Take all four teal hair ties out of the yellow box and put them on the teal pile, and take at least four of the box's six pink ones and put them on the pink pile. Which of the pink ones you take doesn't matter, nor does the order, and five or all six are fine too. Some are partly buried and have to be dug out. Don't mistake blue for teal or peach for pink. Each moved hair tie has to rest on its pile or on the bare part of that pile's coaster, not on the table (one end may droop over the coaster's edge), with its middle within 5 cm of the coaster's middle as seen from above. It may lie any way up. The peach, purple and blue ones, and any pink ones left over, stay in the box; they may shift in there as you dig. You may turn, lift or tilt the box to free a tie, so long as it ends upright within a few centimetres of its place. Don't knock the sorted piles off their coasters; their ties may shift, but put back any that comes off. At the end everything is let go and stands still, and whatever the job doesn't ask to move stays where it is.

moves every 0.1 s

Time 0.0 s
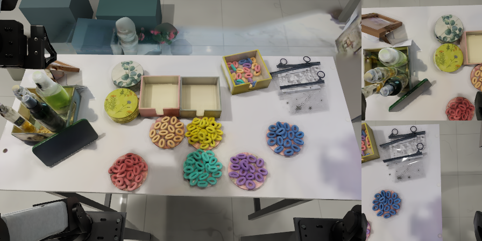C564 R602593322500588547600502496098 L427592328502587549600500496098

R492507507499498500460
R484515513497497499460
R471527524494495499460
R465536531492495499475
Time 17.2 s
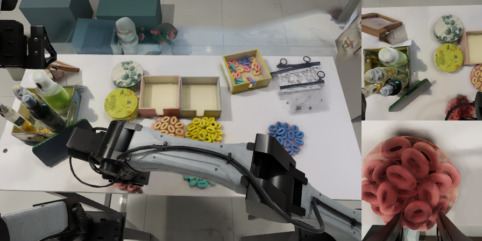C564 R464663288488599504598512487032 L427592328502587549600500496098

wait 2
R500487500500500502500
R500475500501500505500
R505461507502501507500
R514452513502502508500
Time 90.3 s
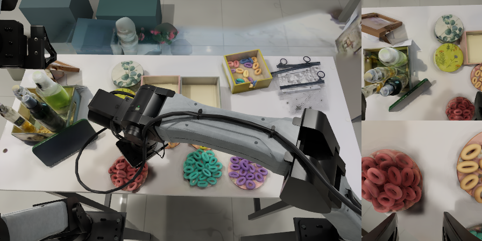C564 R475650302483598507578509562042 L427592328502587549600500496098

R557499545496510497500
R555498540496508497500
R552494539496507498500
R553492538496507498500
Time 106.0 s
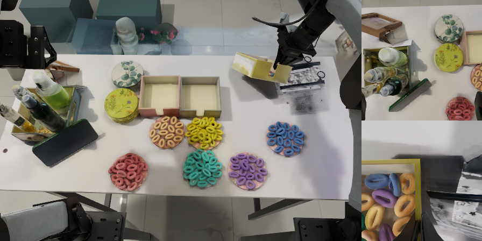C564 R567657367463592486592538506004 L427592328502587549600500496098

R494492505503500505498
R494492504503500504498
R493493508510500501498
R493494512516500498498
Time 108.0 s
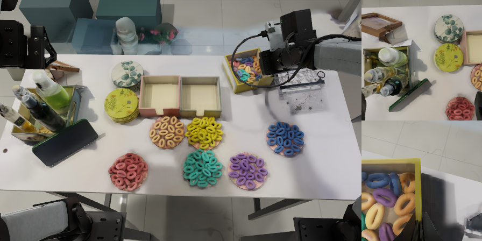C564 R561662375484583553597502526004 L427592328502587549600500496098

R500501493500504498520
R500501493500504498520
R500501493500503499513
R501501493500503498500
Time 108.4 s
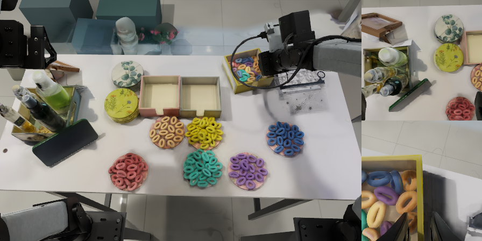C564 R560663374485584553597502525022 L427592328502587549600500496098

R501498495501503498500
R502495499502502499500
R501482501
R501472500
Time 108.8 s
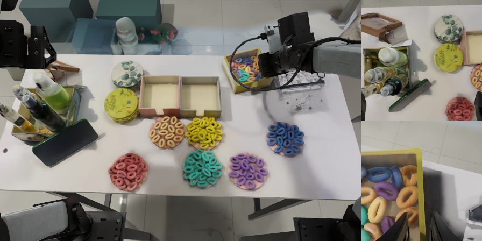C564 R561662373487584553597500523022 L427592328502587549600500496098

R493468496494499498500
R484464496488497497500
R472461497483495496500
R466465496479494495500
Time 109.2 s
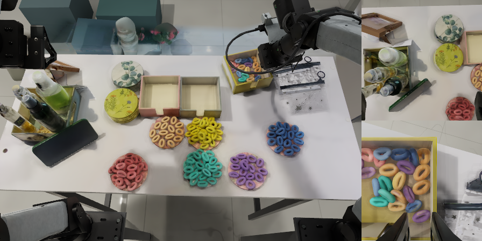C564 R556649366491594534596500527022 L427592328502587549600500496098

R468481497479494495500
R473494498480495495500
R484502502488498497500
R490506508496499500500
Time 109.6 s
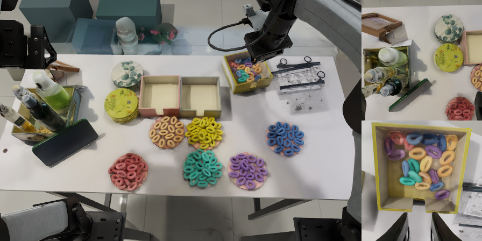C564 R549644363496599514595500531022 L427592328502587549600500496098

R496507507
R498508505
R498509504
R498510503
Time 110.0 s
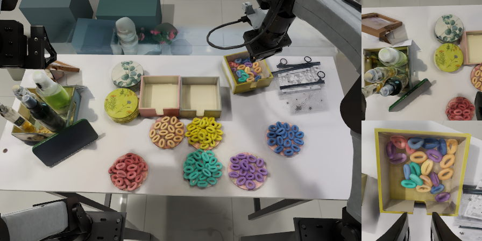C564 R548644364496599514595500531022 L427592328502587549600500496098

R499509502
R499505501
hold
hold
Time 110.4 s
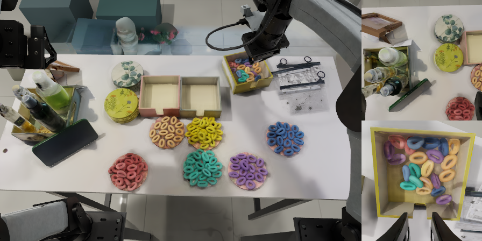C564 R548646364496599513595500531022 L427592328502587549600500496098

hold
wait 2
R499504501501494500507
R498507502502488500507
R498511502502481499500
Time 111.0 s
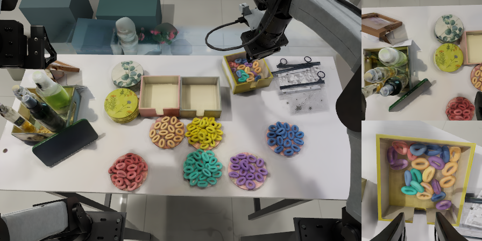C564 R547645366494599516593500536028 L427592328502587549600500496098

R499516497501476498500
R499518496501473498500
R499518496501472498500
R500515497502472498491
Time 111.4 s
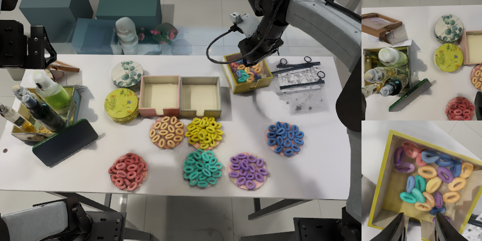C564 R546650367491598517582497558027 L427592328502587549600500496098

R500514497503472498491
R501515496502472498495
R502514497502472498500
R502512498502473499500
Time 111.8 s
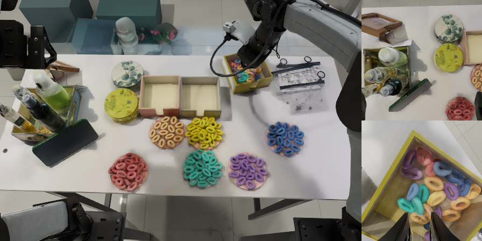C564 R544654368488598518563494577020 L427592328502587549600500496098

R503514497502475499500
R504512495500482499500
R505510494499489499500
R505508494499494499500
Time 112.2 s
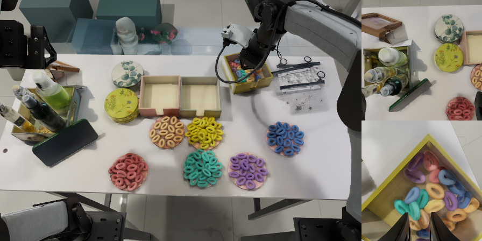C564 R544656369485597518550491586020 L427592328502587549600500496098

R505508494498497499500
R506507494
R505506495
R505505496
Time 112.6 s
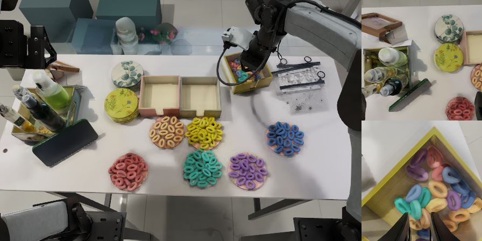C564 R545657368485597517548492587020 L427592328502587549600500496098

R503502498
hold
hold
R499498500
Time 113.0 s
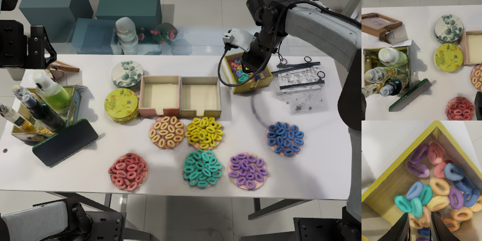C564 R545658367486598516548493588020 L427592328502587549600500496098

R499498500
R500498500
R500497501
R500497501
R499497501
R500497501
R499498501
R499497501
R500497501
R500497501
R500498501
R499498501
R500498501
R500498501
R500504501
R501508502499500499500
R501510501
R501514500497500498500
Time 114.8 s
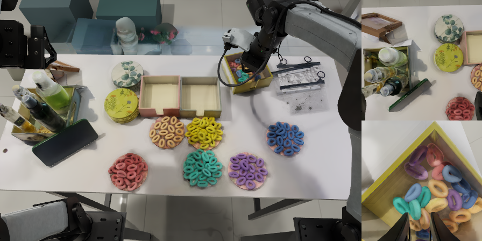C564 R545658368485598517548492588020 L427592328502587549600500496098

R501517500497500498500
R501519500496500498500
R501520500496500498500
R501521500496500498500
R501521500496500498500
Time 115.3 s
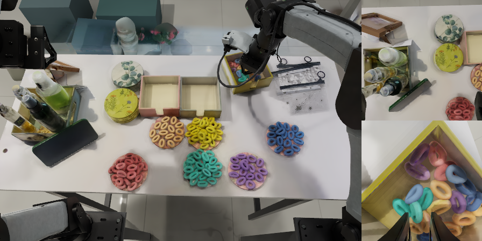C564 R545660368486598515548493588020 L427592328502587549600500496098

R501519501496500498500
R501517501497500498500
R501514501
R501512500498500498495
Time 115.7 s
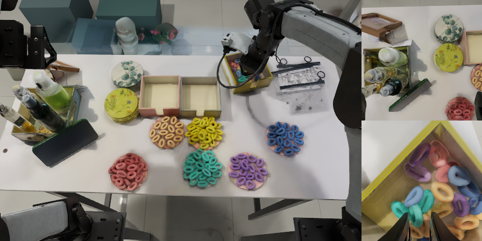C564 R545662368486598514548494588020 L427592328502587549600500496098

R501512500498500498495
R501512500498500498494
R501511501498500498494
R501507501499500499495
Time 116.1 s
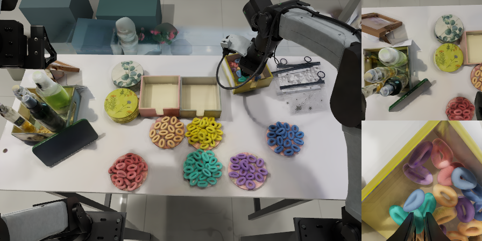C564 R545664368487598512548495588011 L427592328502587549600500496098

R501503501
hold
hold
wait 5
R500492501502500500495
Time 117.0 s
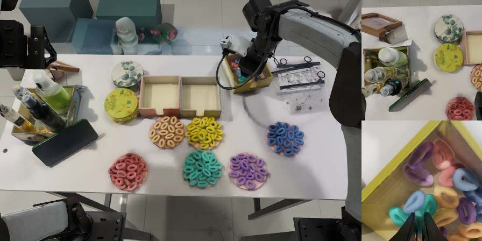C564 R545665368487598512548496588008 L427592328502587549600500496098

R500483502503500501495
R500468501506500502495
R499453500510500503495
R499449497506511502500
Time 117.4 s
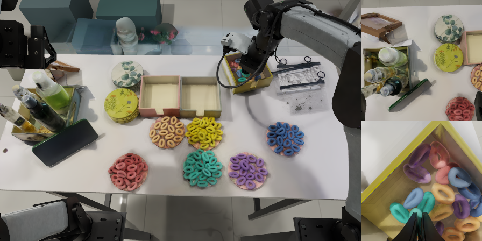C564 R545660368486598515548493587005 L427592328502587549600500496098

R499452492501522502500
R498463489496532501507
R496468490495538501500
R493470493496536501500
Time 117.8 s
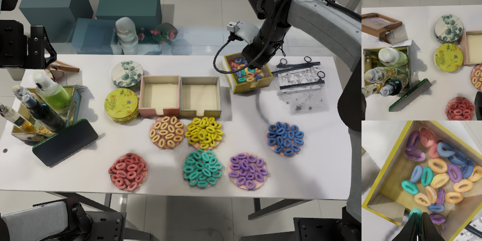C564 R547650364491599511570498571005 L427592328502587549600500496098

R492475495497533501500
R494487498498523501500
R495497499499514501500
R496501499499508500500
